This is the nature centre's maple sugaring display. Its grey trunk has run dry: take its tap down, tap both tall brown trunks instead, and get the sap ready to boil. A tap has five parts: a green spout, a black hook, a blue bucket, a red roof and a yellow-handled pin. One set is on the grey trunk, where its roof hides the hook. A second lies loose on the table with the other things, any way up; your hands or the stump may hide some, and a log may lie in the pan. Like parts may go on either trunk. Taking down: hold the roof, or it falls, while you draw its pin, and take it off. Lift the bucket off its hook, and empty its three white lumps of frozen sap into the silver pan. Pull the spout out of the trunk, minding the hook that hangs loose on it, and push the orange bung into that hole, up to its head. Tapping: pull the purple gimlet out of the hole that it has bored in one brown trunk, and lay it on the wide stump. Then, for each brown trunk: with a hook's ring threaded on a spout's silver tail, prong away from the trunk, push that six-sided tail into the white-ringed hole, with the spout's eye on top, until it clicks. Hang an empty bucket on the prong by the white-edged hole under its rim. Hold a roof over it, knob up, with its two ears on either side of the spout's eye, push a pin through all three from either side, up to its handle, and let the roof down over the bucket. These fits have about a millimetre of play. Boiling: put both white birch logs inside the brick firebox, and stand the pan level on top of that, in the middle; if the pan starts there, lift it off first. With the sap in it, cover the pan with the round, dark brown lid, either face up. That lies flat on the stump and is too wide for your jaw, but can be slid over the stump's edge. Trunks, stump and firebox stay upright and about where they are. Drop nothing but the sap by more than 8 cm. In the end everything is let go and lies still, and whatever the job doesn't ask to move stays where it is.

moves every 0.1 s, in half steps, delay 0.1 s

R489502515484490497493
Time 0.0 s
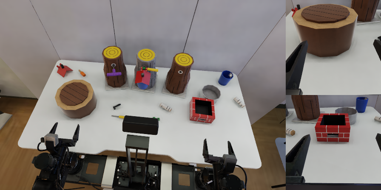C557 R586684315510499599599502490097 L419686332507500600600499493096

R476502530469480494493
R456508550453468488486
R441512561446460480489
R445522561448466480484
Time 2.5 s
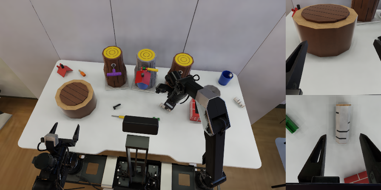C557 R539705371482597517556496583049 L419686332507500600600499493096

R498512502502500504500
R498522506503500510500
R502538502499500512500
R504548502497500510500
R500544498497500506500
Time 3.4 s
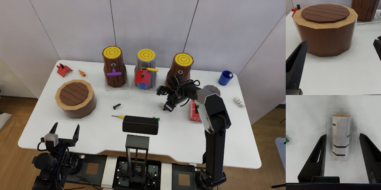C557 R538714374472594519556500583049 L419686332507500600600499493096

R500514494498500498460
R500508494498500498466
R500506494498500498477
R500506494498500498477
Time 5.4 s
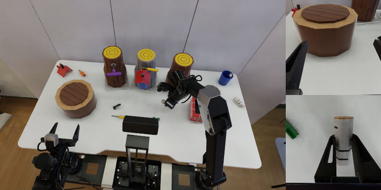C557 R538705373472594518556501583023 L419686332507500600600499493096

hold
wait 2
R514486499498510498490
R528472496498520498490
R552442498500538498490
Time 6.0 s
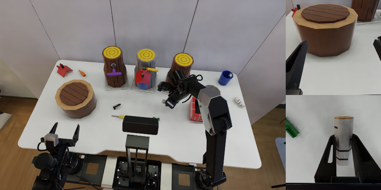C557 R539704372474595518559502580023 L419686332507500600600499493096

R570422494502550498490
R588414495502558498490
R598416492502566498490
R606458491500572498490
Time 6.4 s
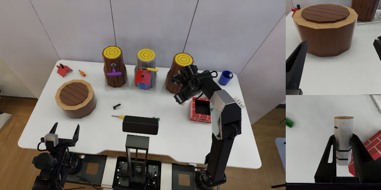C557 R554690371483596525585501553023 L419686332507500600600499493096

R606496491500572498490
R607542485496570498490
R603568483494568498490
R577580482492550497490
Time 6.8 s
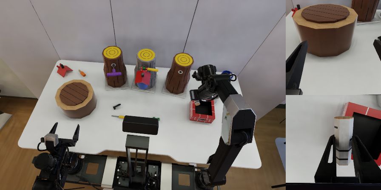C557 R575689370498595531600501504023 L419686332507500600600499493096

R551578486492532499490
R523576490496516500490
R511576491496506498490
R501568490
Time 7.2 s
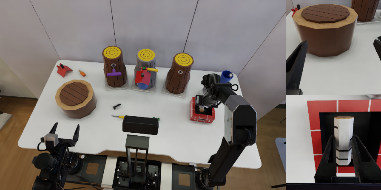C557 R584703369505595529599500484023 L419686332507500600600499493096

R497560492
R497538492
R499520492
R500508496
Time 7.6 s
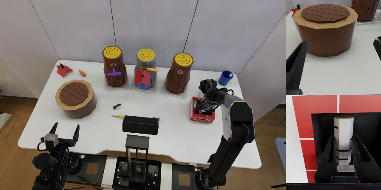C557 R584711368505596528599500484023 L419686332507500600600499493096

R500506496
R500506496
R500506496
R500506498
R500504498
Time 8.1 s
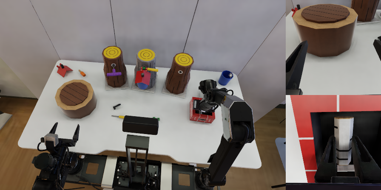C557 R584711368505596528599499484023 L419686332507500600600499493096

R500504498
hold
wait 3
R500500500500500500514
R500500500500500500508
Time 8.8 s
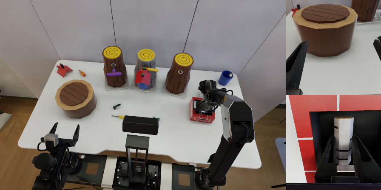C557 R584712368505596527599499484024 L419686332507500600600499493096

R500500500500500500506
hold
hold
hold
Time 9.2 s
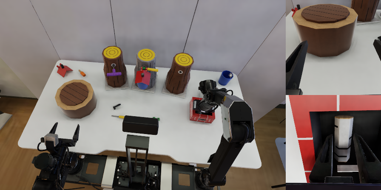C557 R584712368505596527599499484032 L419686332507500600600499493096

R500480496
R497462492
R497436488
R495414488508498501500
R528414496514490503505
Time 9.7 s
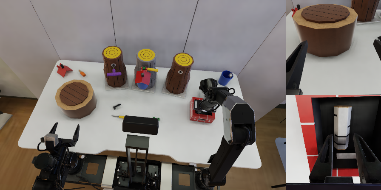C557 R583706364505597524599499484032 L419686332507500600600499493096

R557422505518484505505
R600448518524480504510
R621468528528474504508
R635484529529476506500
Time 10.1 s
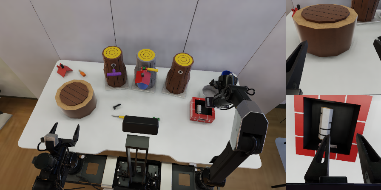C557 R595694366497593536600503502041 L419686332507500600600499493096

R635494527527476506500
R635512527524476504500
R633522525524476504500
R630536523523476506506
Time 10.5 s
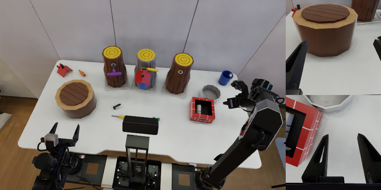C557 R619695371483585550597504525043 L419686332507500600600499493096

R628544524523476506506
R614546521518480505500
R602542520516482505500
R576526516514486503500
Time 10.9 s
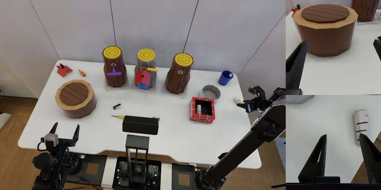C557 R641703375469576558590503543048 L419686332507500600600499493096

R555518512510492501500
R529504506506496500500
R512494505
R504490502
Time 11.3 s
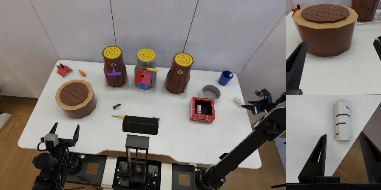C557 R649708377465573559587503548048 L419686332507500600600499493096

R504490502
R504490502
R502490502
R502494502
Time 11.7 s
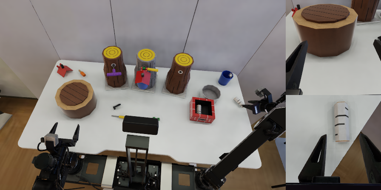C557 R649707377465572559587503549048 L419686332507500600600499493096

R502496500
R502496500
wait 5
R493510509500498500500
R488520519500494500500
R482532526500494502500
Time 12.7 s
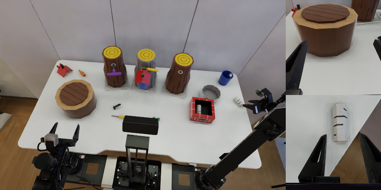C557 R650707378465572560587501549048 L419686332507500600600499493096

R478542528500494504500
R480542522498496504500
R481538516496498504500
R485532513
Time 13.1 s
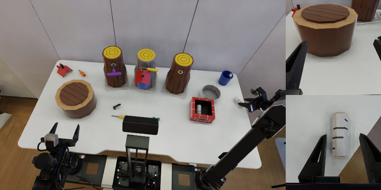C557 R647711383463571560585500552048 L419686332507500600600499493096

R487530511
R488524505496498502460
R492518501496500502460
R496514498496500502466
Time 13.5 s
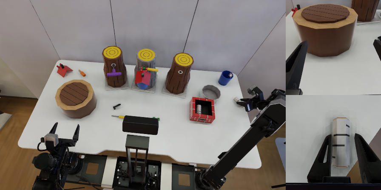C557 R646714385463571560585500552029 L419686332507500600600499493096

R496512498496500502477
R496512498496500502477
R496514498496500502477
R496496498
R498478500
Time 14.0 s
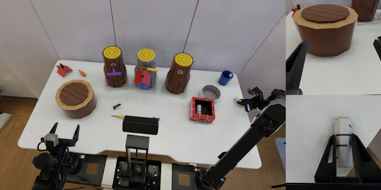C557 R646714385463571560585500552023 L419686332507500600600499493096

R498464500
R502448504
R504450504
R504456504
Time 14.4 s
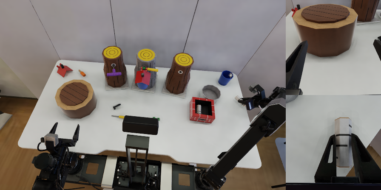C557 R645709384461572558585503552023 L419686332507500600600499493096

R504474502
R502488502
R502494502
R502494500
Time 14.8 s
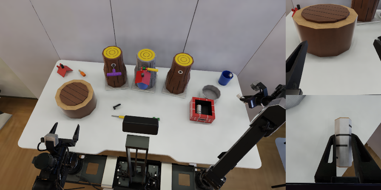C557 R645705385462572558585503552023 L419686332507500600600499493096

R502494502
R502494502
R502494500
hold
hold
